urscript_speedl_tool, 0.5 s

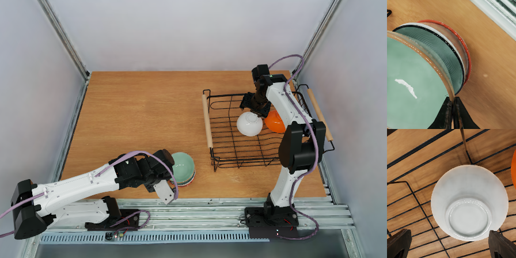R 251 805 560, -4 98 22, 91 12 -39, 69. L -97 816 276, 30 91 28, -74 41 -53, 3. Camera 941, 0 86 51, 100 -1 0

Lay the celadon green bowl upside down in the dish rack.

speedl(in_tool([-0.055, -0.067, -0.117, 0.98, -0.07, 0.13]), a=5) # right
rq_move(61) # right
speedl(in_tool([-0.008, -0.068, -0.047, 0.75, 0.30, -0.16]), a=5) # left
rq_move(255) # left
